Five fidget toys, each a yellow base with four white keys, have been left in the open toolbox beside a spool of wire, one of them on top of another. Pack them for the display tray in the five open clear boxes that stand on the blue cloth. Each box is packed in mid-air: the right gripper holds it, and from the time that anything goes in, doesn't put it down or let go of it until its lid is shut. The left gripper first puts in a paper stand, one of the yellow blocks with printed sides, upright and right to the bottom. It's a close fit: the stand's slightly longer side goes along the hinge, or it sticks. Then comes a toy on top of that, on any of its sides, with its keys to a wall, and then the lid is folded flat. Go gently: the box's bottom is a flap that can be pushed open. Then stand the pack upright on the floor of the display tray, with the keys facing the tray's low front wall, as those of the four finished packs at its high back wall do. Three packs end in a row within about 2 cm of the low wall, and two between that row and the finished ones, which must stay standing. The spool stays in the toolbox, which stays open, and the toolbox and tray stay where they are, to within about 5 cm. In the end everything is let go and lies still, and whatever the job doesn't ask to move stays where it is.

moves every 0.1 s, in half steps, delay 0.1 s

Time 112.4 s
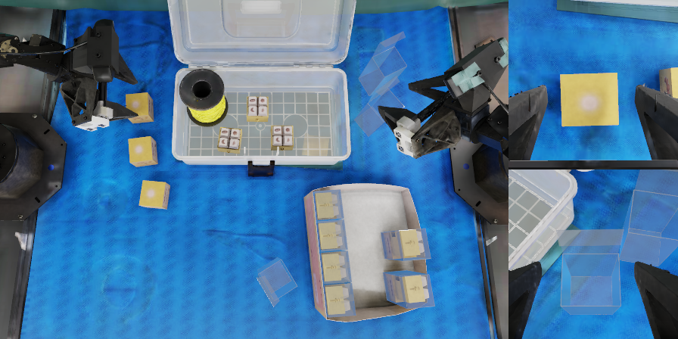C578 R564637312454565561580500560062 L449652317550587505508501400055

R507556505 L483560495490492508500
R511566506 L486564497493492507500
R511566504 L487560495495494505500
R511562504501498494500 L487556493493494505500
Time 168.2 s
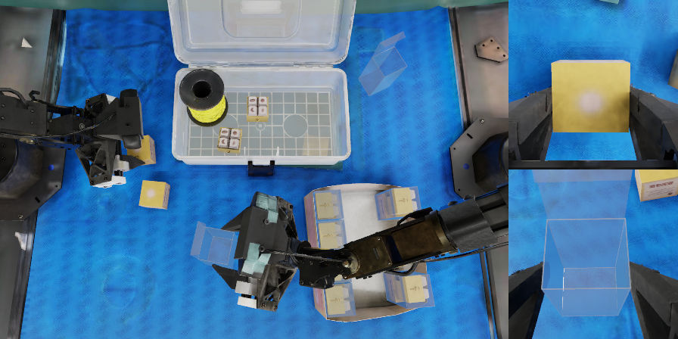C578 R492636252420560503519520596051 L451660295539592506515500401039

R500420596423504520490 L542382512480480490490
R501444580431502521490 L561376520469476492490
R503462562441502519490 L579376525464478495490
R500480531463500513490 L594382528460484496490
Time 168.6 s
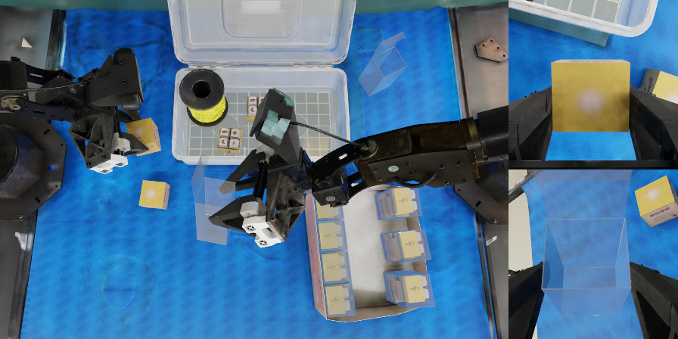C578 R493622268414546480516563576051 L460639298542591496528483405039

R497490514480498508490 L605388528458492496490
R497500504491498504490 L614394524456502496490
R497502506 L618396520454508493490
R497504507 L619398506451520489490
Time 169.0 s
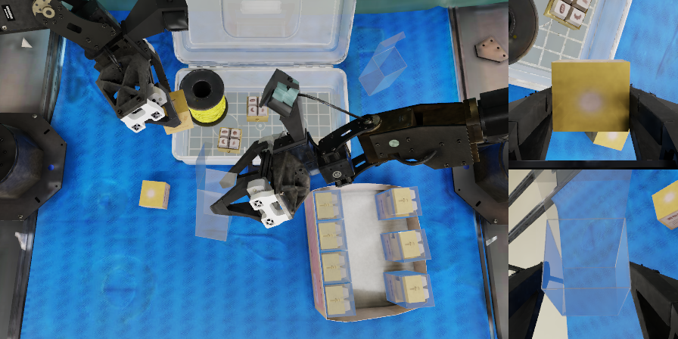C578 R493620268412541475513570570051 L479622302542587473529459414039

R497504507 L615400495448530486490
R497504507 L597406474444542483490
R497504507 L580414456443548481490
R495504507 L548432438448546482490
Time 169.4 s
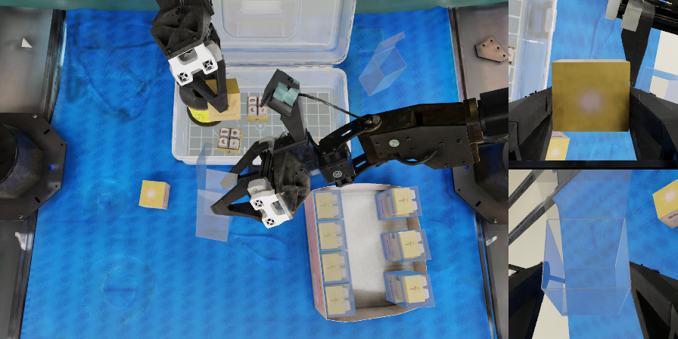C578 R493620268412541475513570570051 L497609298536570438509431428039

R495504507 L524444427456542484490
R497504507 L502458423472528487490
R497506506 L489470420483518491490
R497506506 L476480434493510493490
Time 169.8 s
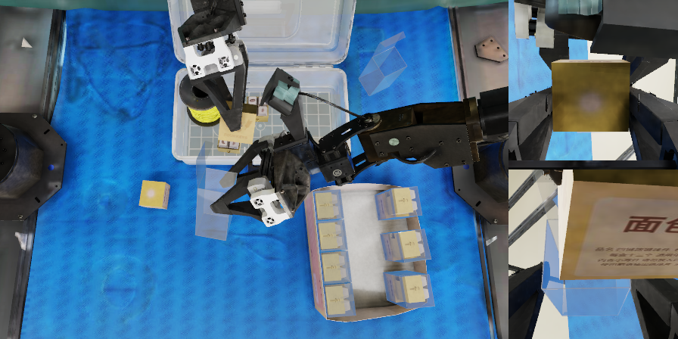C578 R493620269412541475512570570051 L499606287525554420496418443039

R497506506 L468480445498506491490
R497506506 L470484464498504489490
R497506506 L474492475500502490490
R497506504 L483494484500502492490
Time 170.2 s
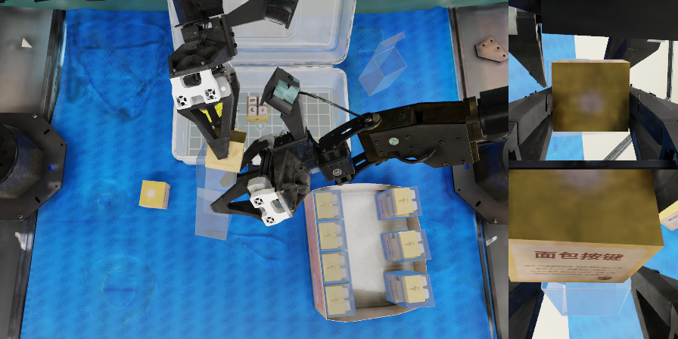C578 R493620269412540475512570570051 L495608281524553419495417444039

R498504502 L488490490500502492490
R498506502 L492486490500502492490
R498508502 L494482491500502492490
R498508502 L496476491500502492490
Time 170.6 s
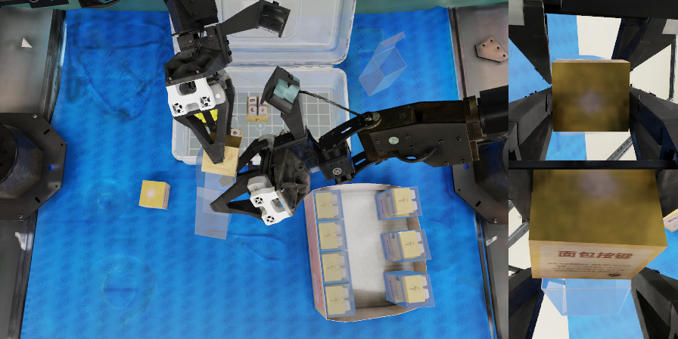C578 R493620269412540475512570570051 L494610281524554419495417444039

R498508502 L496476491500502492490
R498508502 L496476491500502492490
R498506502 L496476491500502492490
R498506502 L496476491500502492490
R498506500 L496476491500502492490
R498506500 L494476491500504492490
R498506500 L494476491500502492490
R498504500 L496480491499502494490
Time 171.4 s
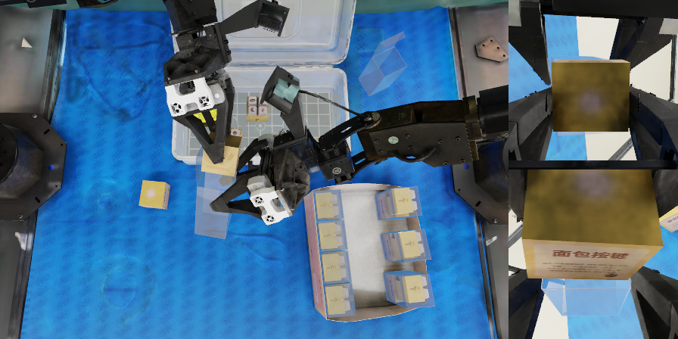C578 R493620269412540475512570570051 L494609280525553419494418444039

L497482493499502494490
L497484493499502494490
L497484493499502494490
L497484493499502494490
L497484493499502494490
L497484493
L497484493
L497484493
L497484493
L497484493
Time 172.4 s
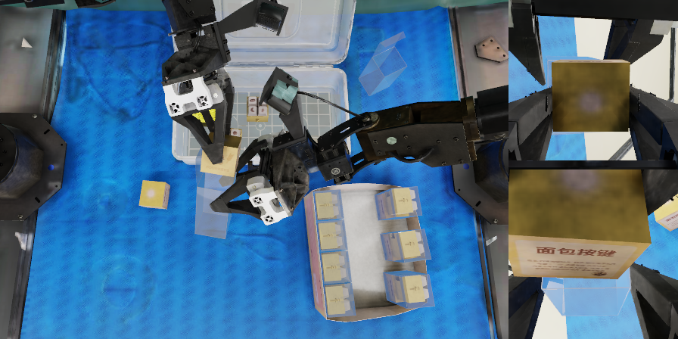C578 R493621269412541475512570570051 L494608280525553419493417444039

L497488495
L496494497
hold
hold
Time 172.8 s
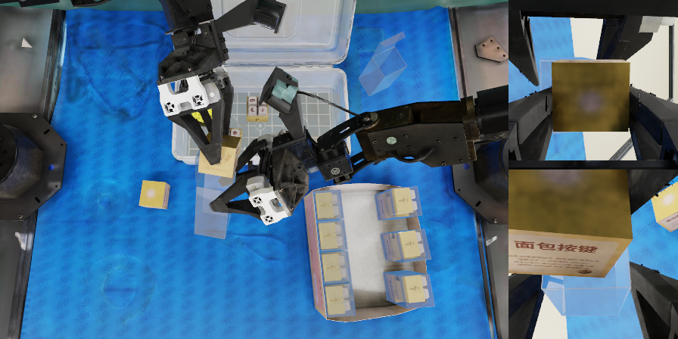C578 R493621269412541475512570570051 L494607279526552419491417444039

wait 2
L499506496
L498516489502500502490
L497526485504500503490
L497532485504502503490
L498534491
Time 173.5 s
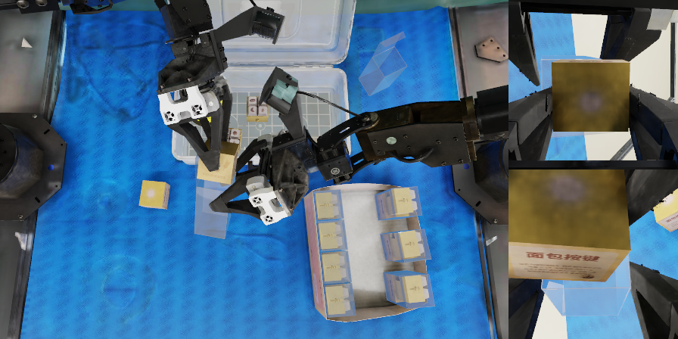C578 R493621269412541475512570570051 L493610277525553419491418444039

L499534496
L500534498504500503490
L500536498506500503490
L501528492516500501490
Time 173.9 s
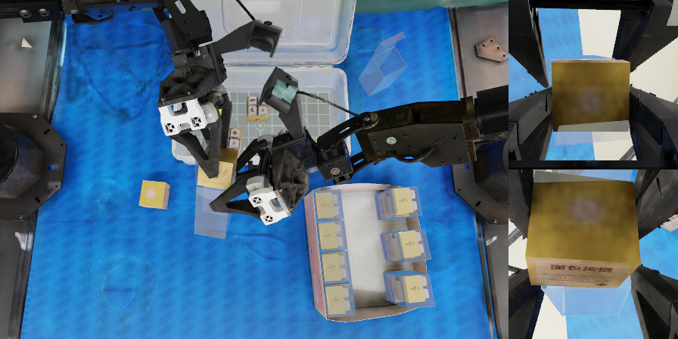C578 R493621269412541475512570570051 L493614276525555420490419442039

L500524488524500501490
L497516485525500499490
L497510485523500498490
L499506494514498499490
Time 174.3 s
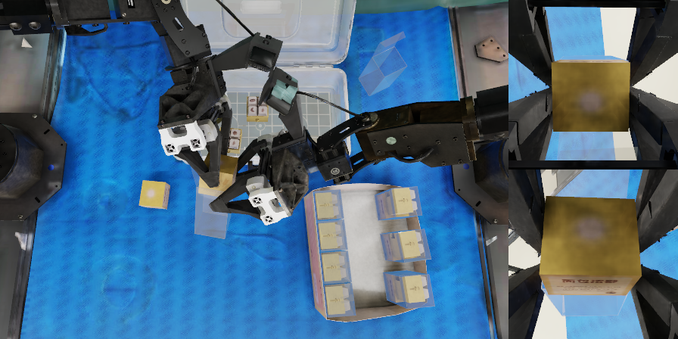C578 R493621269412541475512570570051 L492616274526563427488427433039

L500502498508500500490
hold
hold
hold
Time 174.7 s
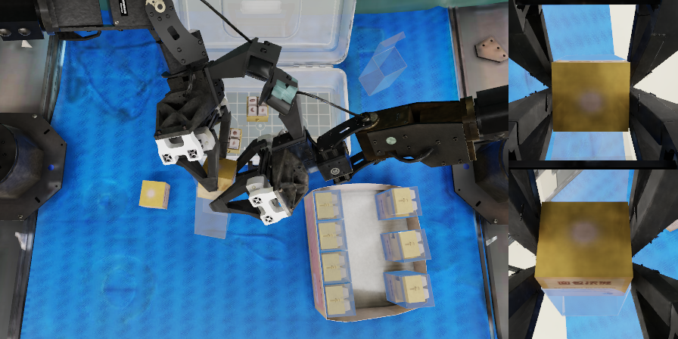C578 R493621269412541475512570570051 L492617274526566430487430430039

hold
hold
hold
hold
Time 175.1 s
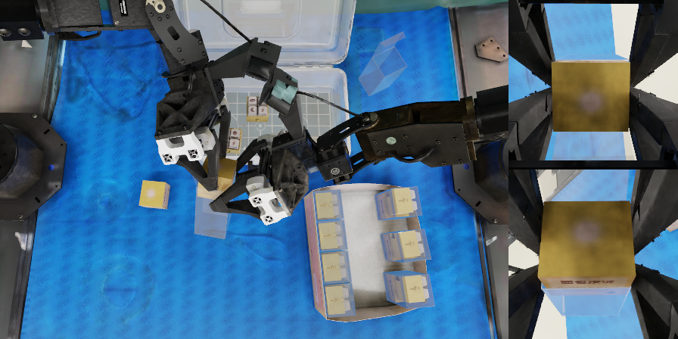C578 R493621269412541475512570570051 L492617274526567430488430429039

L502498500500500500525
L502498500500500500525
L500500500500500500517
hold
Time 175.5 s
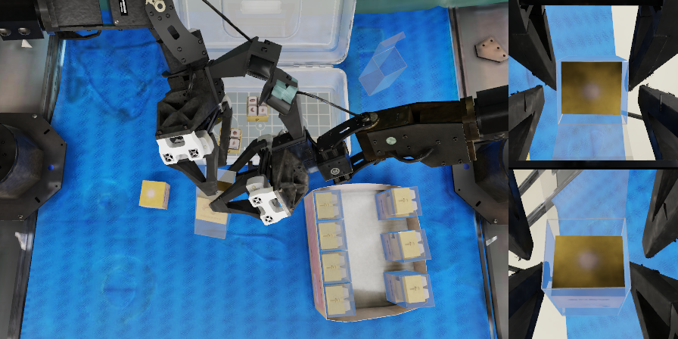C578 R493621269412541475512570570051 L492617274526567430488430429062

hold
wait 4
L499492504
L497486507
L489460535500500498500
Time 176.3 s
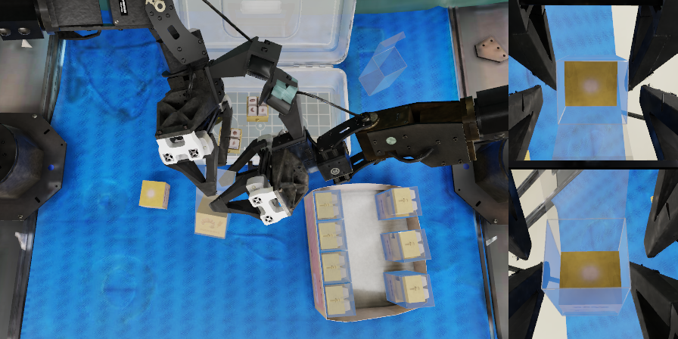C578 R493621269412541475512570570051 L492616274525567430488430429062

L480438561
R498496489503496505490 L478434585498496498495
R494494477506490511490 L476442593500496498494
R492492458512484523490 L482462592
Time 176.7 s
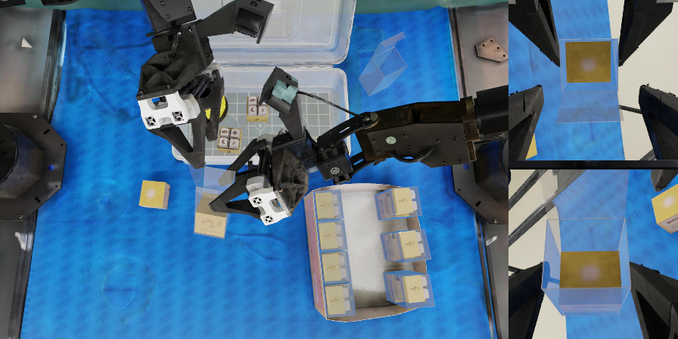C578 R492620269411538474509569572051 L488606285526566430488430429058

R488492437515478529490 L487478591
R487494426518482534490 L491492588502502498500
R489494427520486536490 L495500589507504497500
R489498429524492535490 L502510574522518492500
